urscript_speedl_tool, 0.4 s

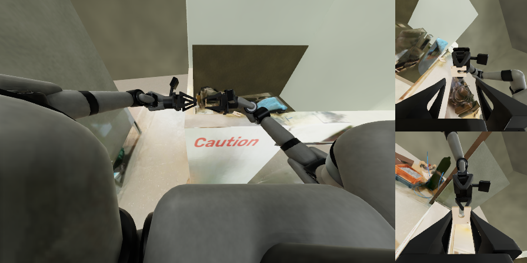R 46 282 446, -100 7 2, -4 -67 74, 34. L -12 276 448, 100 -1 2, 0 -71 -70, 62. Base. Camera 388, 1 73 69, 100 -1 0

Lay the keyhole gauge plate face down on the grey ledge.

speedl(in_tool([0.005, -0.011, 0.011, 0.20, -0.47, 0.20]), a=5) # right
rq_move(178) # right
speedl(in_tool([0.009, 0.013, -0.103, -0.02, 0.00, 0.00]), a=5) # left
rq_move(77) # left
set_base([0.000, 0.000, -0.003])
